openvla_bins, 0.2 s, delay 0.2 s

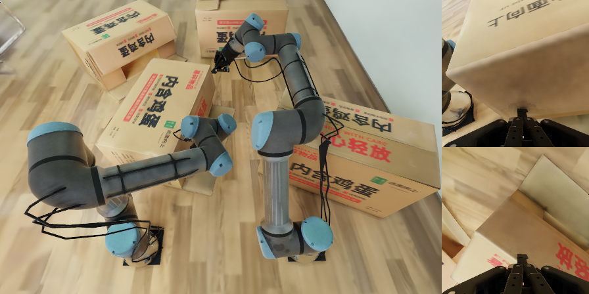R -33 -382 1123, -57 41 71, 34 91 -26, 0. L -157 74 980, -59 52 62, 32 -56 76, 0. Camera 1060, -2 -56 -83

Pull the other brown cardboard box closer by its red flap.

128 128 128 128 128 128 0 114 131 126 128 132 135 0
